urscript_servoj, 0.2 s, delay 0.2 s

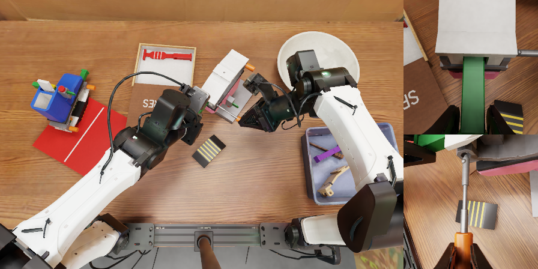R joints 7 94 75 -66 -44 -36, 291 -95 189, -2 69 -72, 70 -51 -50, 13. L joints -34 76 51 -20 0 0, 310 33 182, 57 -41 -71, -57 -82 2, 19. Camera 55 23 816, 30 -1 -95, 0 -100 1
servoj([0.1267, 1.6423, 1.3026, -1.1583, -0.7638, -0.6237]) # right
rq_move(221) # right
servoj([-0.5974, 1.3314, 0.8879, -0.3448, 0.0041, -0.0053]) # left
rq_move(204) # left

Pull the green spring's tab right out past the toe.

servoj([0.1549, 1.6679, 1.3257, -1.1293, -0.7682, -0.5963]) # right
rq_move(255) # right
rq_move(255) # left
